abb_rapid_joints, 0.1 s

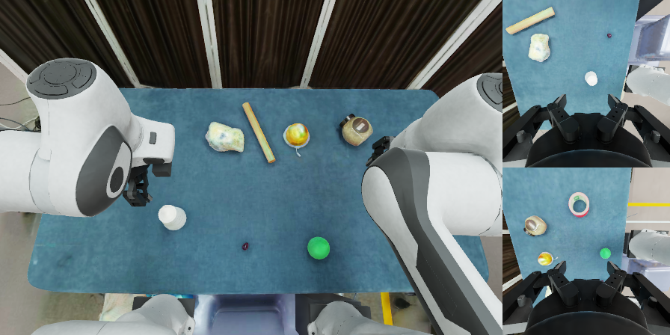R joints 1 -40 -1 -153 0 113 45, 332 -247 320, 0 1 -100, -100 -1 0, 85. L joints 0 -39 -3 -153 1 112 39, 326 242 309, -4 4 -100, -100 -7 3, 85. Camera 152 18 884, 34 0 -94, 4 -100 1
T_ROB_R: MoveAbsJ [0.8,-40.3,-0.8,-153.1,-0.1,112.7,44.8], vmax, fine, tool0;
T_ROB_R: g_MoveTo 85.0;
T_ROB_L: MoveAbsJ [0.5,-39.5,-3.1,-153.5,0.5,112.0,38.7], vmax, fine, tool0;
T_ROB_L: g_MoveTo 85.0;

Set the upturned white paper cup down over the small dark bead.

T_ROB_L: MoveAbsJ [3.7,-32.3,-12.5,-154.5,6.2,113.6,24.3], vmax, fine, tool0;
